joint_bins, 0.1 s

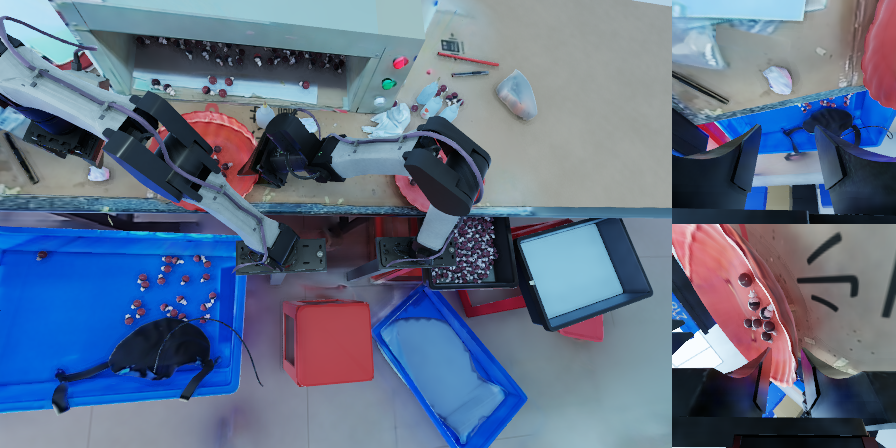R joints 58 108 54 7 -8 81, 193 244 42, 25 64 -72, -25 -68 -69, 36. L joints 61 128 121 -81 5 78, 195 560 122, 9 -1 -100, -30 -95 -2, 65. Camera -116 205 827, 23 -20 -95, -6 -98 19

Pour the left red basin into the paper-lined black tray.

128 128 128 128 128 128 0 128 128 128 128 128 128 191
